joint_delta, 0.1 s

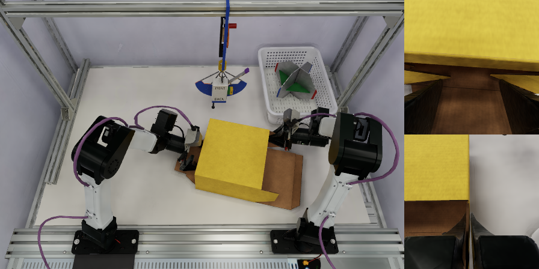R joints -13 114 57 -29 -80 -85, 348 -222 69, 24 96 -17, 97 -24 -2, 2. L joints -27 115 53 11 63 46, 287 4 34, -15 -92 -35, -99 15 2, 83. Camera -167 1 954, 51 1 -86, 0 -100 -1

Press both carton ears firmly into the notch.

R503502499505509503498 L490512524497531504501
